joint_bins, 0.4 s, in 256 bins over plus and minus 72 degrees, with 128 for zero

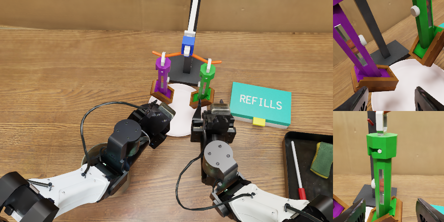R joints 35 84 21 58 36 1, 363 -119 195, 100 -2 -4, -2 -100 3, 51. L joints -36 92 33 42 -7 18, 367 4 153, 84 -47 -27, -54 -78 -33, 46. Camera -2 -2 867, 46 -1 -89, 1 -100 1

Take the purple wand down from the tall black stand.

126 132 131 128 127 128 137 130 143 132 157 118 109 127
